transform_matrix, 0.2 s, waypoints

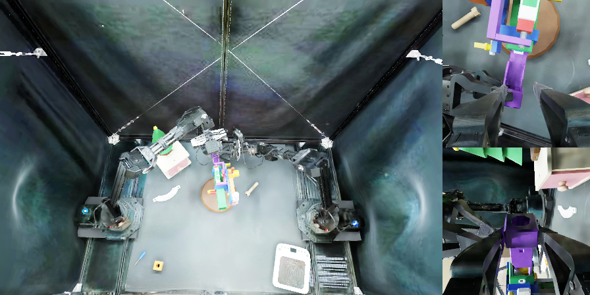R 276 23 169, -14 99 1, -3 1 -100, 36. L 255 40 218, -37 -21 -90, -36 93 -6, 30. Camera -217 19 1256, 44 -1 -90, 1 -100 2
right matrix: 0.990 -0.028 -0.141 0.276 0.141 0.005 0.990 0.023 -0.027 -1.000 0.009 0.169; gripper: 0.036
left matrix: -0.856 -0.357 -0.374 0.255 -0.299 0.932 -0.206 0.040 0.422 -0.064 -0.904 0.218; gripper: 0.030

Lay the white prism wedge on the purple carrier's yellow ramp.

right matrix: 0.989 -0.027 -0.148 0.273 0.148 0.007 0.989 0.023 -0.025 -1.000 0.011 0.168; gripper: 0.000
left matrix: -0.856 -0.357 -0.374 0.254 -0.299 0.932 -0.206 0.040 0.422 -0.065 -0.904 0.218
